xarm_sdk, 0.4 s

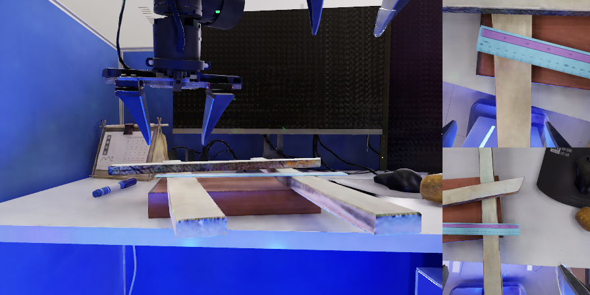R 336 -196 279, 53 -1 -85, -1 -100 1, 86. L 328 42 125, 28 6 -96, 20 -98 -1, 71. Camera -24 -12 125, 100 -2 -5, -2 -100 0
right.set_servo_cartesian([335.8, -196.1, 279.4, 179.6, -32.2, -0.4])
right.set_gripper_position(850)
left.set_servo_cartesian([328.0, 42.2, 125.4, -179.6, -16.6, 11.7])
left.set_gripper_position(699)

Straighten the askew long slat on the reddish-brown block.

right.set_servo_cartesian([335.8, -196.2, 279.4, 179.6, -32.1, -0.4])
left.set_servo_cartesian([325.1, 36.6, 112.0, -179.6, -14.4, 12.6])
left.set_gripper_position(687)
